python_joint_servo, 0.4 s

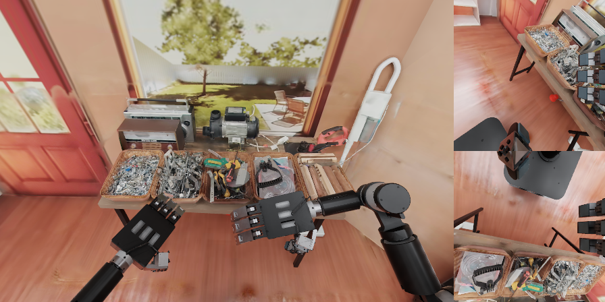R joints 112 -62 -92 -102 -89 -85 104, 364 -146 249, 33 -18 -93, -50 -87 -1, 114, tips -112 -40 144, -161 -173 131, -136 -195 131, -110 -215 123. L joints -73 -54 -37 123 -103 55 -55, 352 203 235, 11 36 -93, 97 17 18, 114, tips -112 41 144, -160 174 130, -136 196 130, -109 215 121. Torso joints 109. Base. Head 0 41. Camera 37 0 887, 75 -1 -66, 0 -100 1
right.servo_j([1.954, -1.083, -1.607, -1.788, -1.560, -1.477, 1.821])
right.gripper.move(0.114)
right.move_thumb(-0.112, -0.040, 0.144)
right.move_index(-0.161, -0.173, 0.131)
right.move_middle(-0.136, -0.195, 0.131)
right.move_ring(-0.110, -0.215, 0.123)
left.servo_j([-1.280, -0.935, -0.641, 2.145, -1.789, 0.955, -0.967])
left.gripper.move(0.114)
left.move_thumb(-0.112, 0.041, 0.144)
left.move_index(-0.160, 0.174, 0.130)
left.move_middle(-0.136, 0.196, 0.130)
left.move_ring(-0.109, 0.215, 0.121)
torso.move(0.109)
base.move(0.000, 0.000, 0.000)
head.move(0.000, 0.717)

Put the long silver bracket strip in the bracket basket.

right.move_ring(-0.109, -0.214, 0.123)
left.move_index(-0.161, 0.174, 0.130)
left.move_middle(-0.135, 0.196, 0.130)
left.move_ring(-0.109, 0.214, 0.122)
base.move(0.019, -0.001, -0.002)
